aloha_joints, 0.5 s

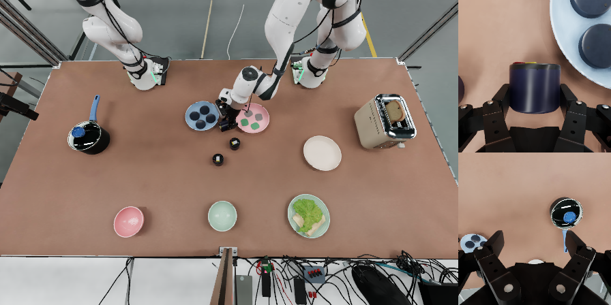R joints -1 1 -6 -85 -1 85 2, 543 -590 493, -3 -2 -100, -15 -99 2, 88. L joints -65 30 2 -126 -29 176 32, 332 -7 37, 15 -31 -94, -91 -41 -1, 58. Camera 822 24 940, -33 -1 -94, 0 100 -1
[-1.127, 0.528, 0.035, -2.206, -0.508, 3.070, 0.557, 0.67, -0.018, 0.023, -0.104, -1.484, -0.010, 1.482, 0.035, 1.00]

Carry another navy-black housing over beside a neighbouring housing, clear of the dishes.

[-1.113, 0.540, 0.020, -2.189, -0.517, 3.079, 0.557, 0.40, -0.018, 0.023, -0.104, -1.484, -0.010, 1.482, 0.035, 1.00]
